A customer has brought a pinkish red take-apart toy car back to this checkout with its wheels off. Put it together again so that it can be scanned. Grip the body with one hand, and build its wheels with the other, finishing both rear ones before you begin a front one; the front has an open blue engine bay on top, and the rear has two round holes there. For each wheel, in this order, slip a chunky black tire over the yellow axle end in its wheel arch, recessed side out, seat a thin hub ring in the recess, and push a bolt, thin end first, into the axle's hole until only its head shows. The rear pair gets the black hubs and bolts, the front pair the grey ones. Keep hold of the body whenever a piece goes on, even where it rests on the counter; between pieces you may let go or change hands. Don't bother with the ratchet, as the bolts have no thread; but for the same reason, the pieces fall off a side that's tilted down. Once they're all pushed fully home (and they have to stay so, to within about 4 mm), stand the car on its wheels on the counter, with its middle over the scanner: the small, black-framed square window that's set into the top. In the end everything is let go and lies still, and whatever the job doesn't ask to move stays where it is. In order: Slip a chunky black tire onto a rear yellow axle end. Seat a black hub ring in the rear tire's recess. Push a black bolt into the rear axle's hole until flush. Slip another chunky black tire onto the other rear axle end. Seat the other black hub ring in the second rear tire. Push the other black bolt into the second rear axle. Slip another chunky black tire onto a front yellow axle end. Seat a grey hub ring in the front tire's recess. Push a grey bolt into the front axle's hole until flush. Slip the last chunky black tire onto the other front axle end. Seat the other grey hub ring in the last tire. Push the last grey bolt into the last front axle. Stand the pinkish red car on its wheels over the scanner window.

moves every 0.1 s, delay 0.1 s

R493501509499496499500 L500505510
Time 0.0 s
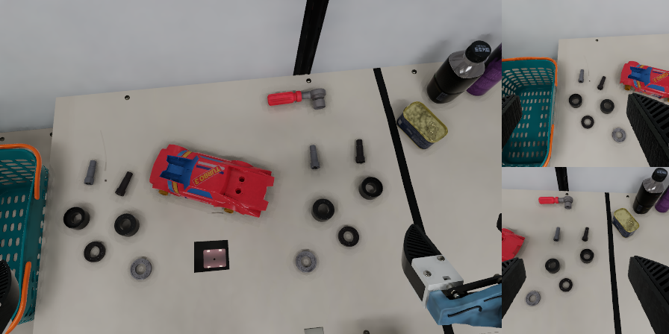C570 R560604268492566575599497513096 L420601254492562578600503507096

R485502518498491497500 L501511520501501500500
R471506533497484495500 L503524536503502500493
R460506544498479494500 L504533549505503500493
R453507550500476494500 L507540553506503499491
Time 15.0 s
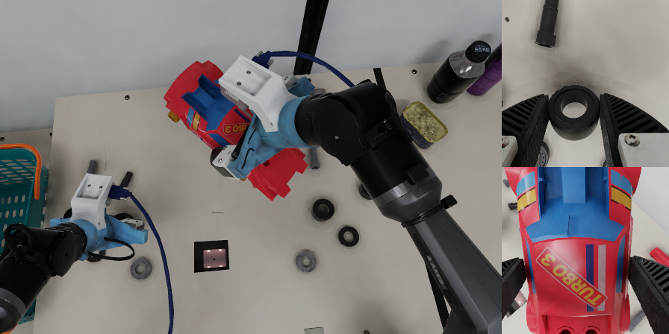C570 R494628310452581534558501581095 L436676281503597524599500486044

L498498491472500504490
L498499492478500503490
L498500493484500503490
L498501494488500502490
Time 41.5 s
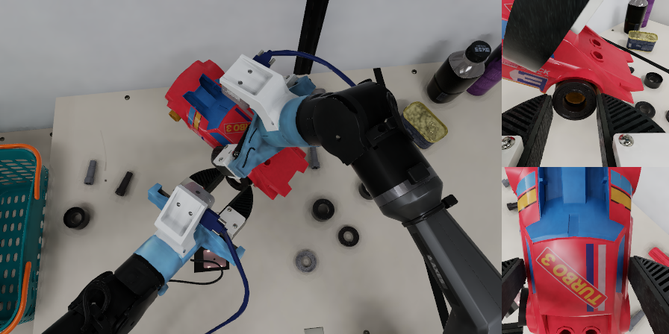C570 R494628310452581534559501581095 L494638292555539574580501440039

L502500501502500498490
L502500501504499496490
L501500502507498495490
L501501502508499494490
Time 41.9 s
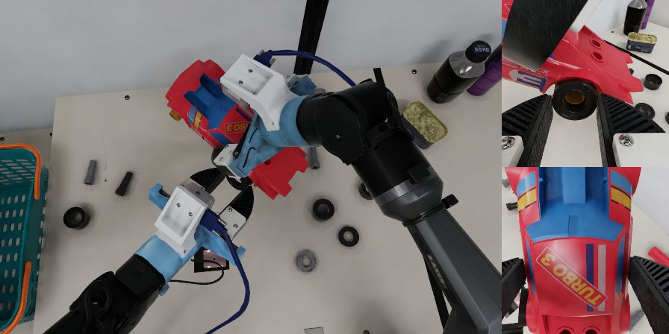C570 R494628311452581534559501581095 L494638292555536575581500441039

L501502503508499494490
L501504503506500495490
L501506502504500496490
R499500498 L501508501504500497490
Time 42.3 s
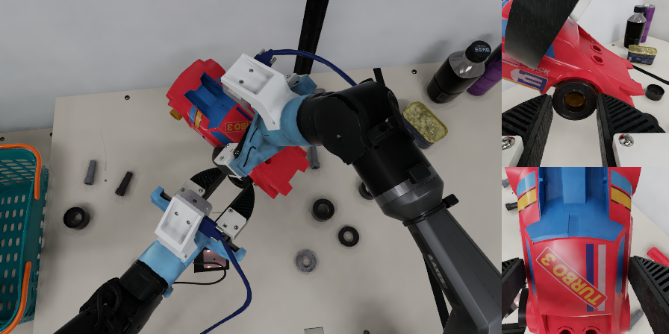C570 R495628311452581535559500581095 L495638293557527578581500441039

R498500498 L500510501504500497490
R498500498 L500509501505500496490
R498500498 L500509501505500496490
R498499498 L500507501505500495490
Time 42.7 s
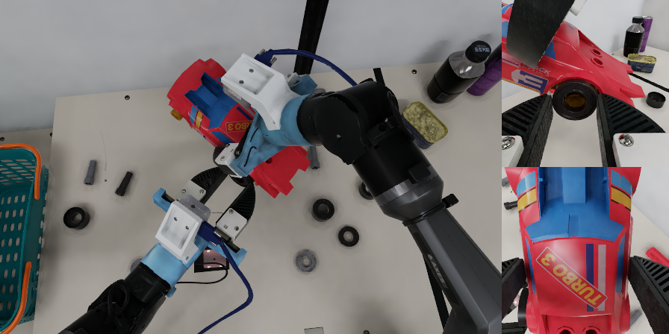C570 R495628311453581535559499581095 L495638293557518580581501441039

R498499498 L500506501505500495490
R498500498 L501505501504500495490
R498500498 L501505501504500496490
R498500498 L500505501502500497490
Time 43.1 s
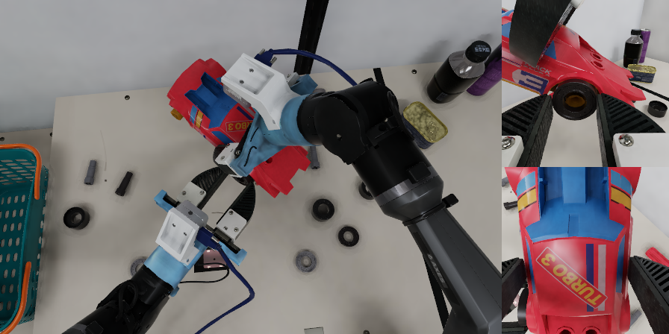C570 R495628311453581535559499581095 L495639294558509581581501442039

R498500497 L500505500
R498500497 L500505500
R499500498 L500505500
R499500498 L500505500
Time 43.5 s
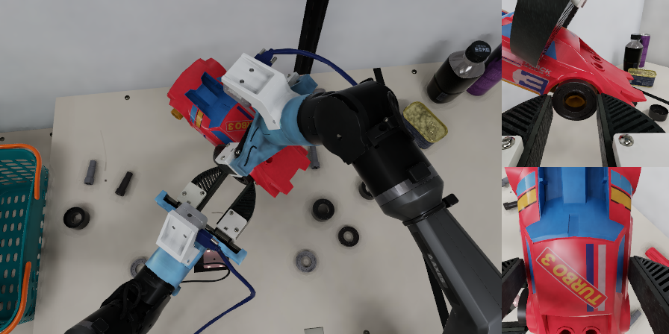C570 R495628311453581535559499581095 L495639294558507581581501442039

R499500498 L500505500
R499500498 L500505500
R499500498 L500504499
R499500498 L500504499
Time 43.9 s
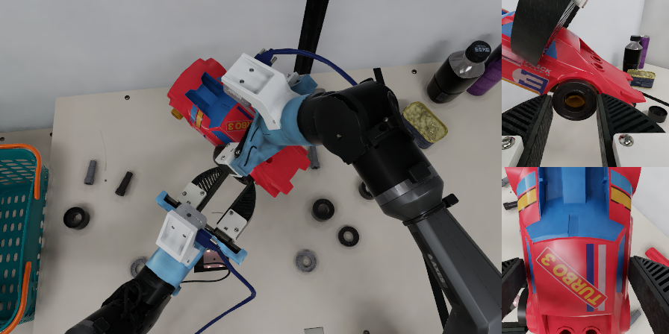C570 R495628311453581535559499581095 L495639294558507581581499442039

R499500498 L501504499
L500504499
L500504499
L500503500
L500503500
L500502500
L500502500
L500502500
L500502500
L500502500
L500502500
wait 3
L497502497
L495502494
L491502492496500503490
L488500492494500505490
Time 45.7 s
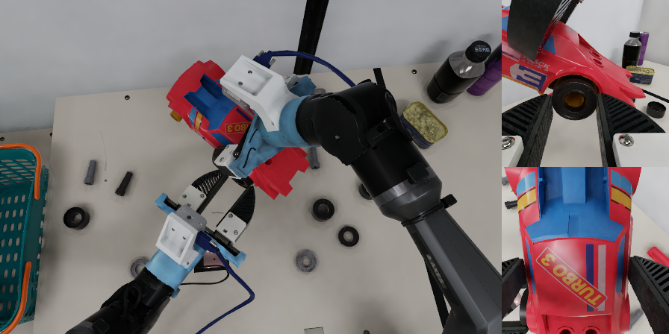C570 R494628310452581534559501581095 L495641292558511580581500441039

R503499504 L486498491489499509490
R505499506 L484499491485499512490
R507499508503501498490 L485497492485499511490
R509499510504501498490 L488492495488499509490
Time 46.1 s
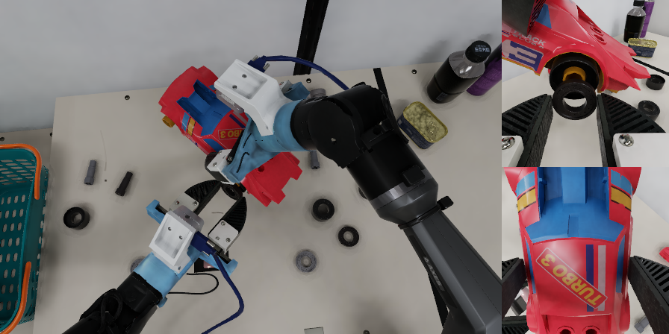C570 R492628308450581531558505581095 L490646288555534576581501441039

R509499510504501498490 L499485501495500504490
R508499509503501498490 L509480505
R507500509503501498490 L510479506503500497490
R504500507 L507481505504500496490
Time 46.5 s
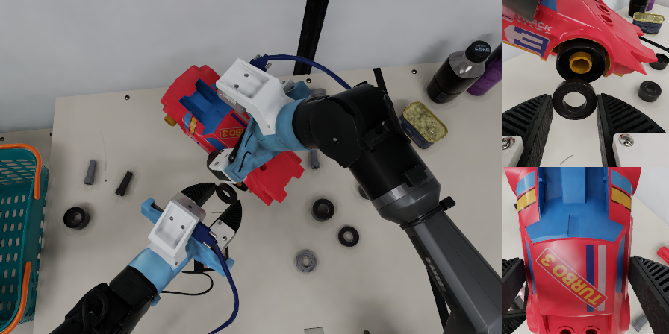C570 R493628309452581532559503581095 L490645288553543573581502441039

R501499504 L504484503503500496490
R500499502 L503485503503500496490
L503485503503499496490
L502484503503499496490
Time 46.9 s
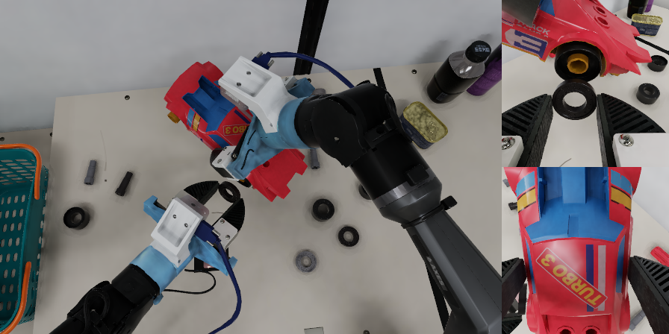C570 R494628310452581534559501581095 L490645288553543573580501441039

L502486503503499497490
L502488502503500498490
L501491501503500498490
L501493500
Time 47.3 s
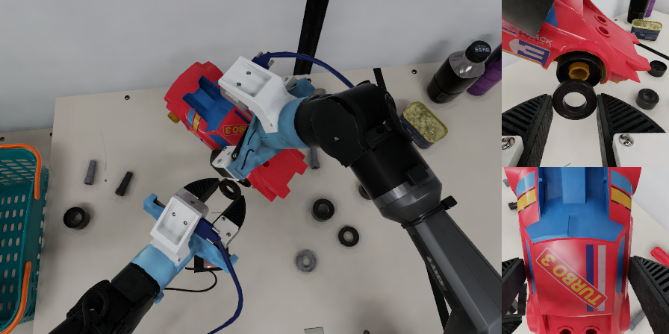C570 R494628310452581534559501581095 L491643289553541574581501441039

L501495500
hold
hold
hold
